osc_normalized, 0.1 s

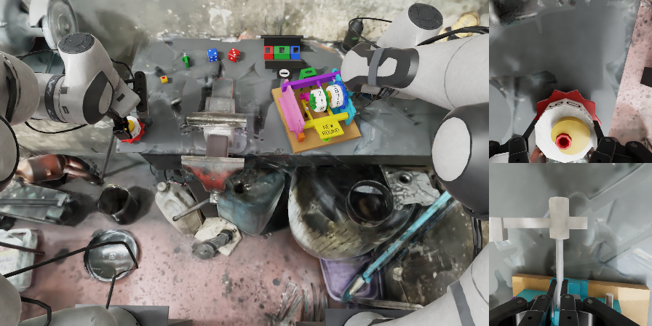R 668 -332 86, 20 3 -98, -94 -27 -20, 8. L 557 339 38, 0 1 -100, -99 -17 -1, 63. Camera 72 -2 922, 39 0 -92, 2 -100 1

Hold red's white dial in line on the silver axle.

[0.000, 0.000, 0.000, 0.000, 0.000, 0.000, 1.00, 0.001, -0.001, -0.006, 0.000, 0.000, 0.000, 0.50]
